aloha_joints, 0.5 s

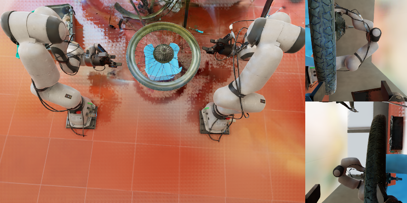R joints -8 31 -18 -135 76 62 -78, 404 -362 235, 6 96 26, 1 26 -96, 89. L joints -17 22 17 -156 -84 68 86, 260 196 236, -12 -96 26, 4 26 97, 89. Camera -228 -28 1201, 23 0 -97, 4 -100 1
[-0.300, 0.378, 0.305, -2.722, -1.470, 1.192, 1.508, 1.00, -0.136, 0.544, -0.306, -2.362, 1.334, 1.082, -1.360, 1.00]

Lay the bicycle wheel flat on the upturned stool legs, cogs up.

done
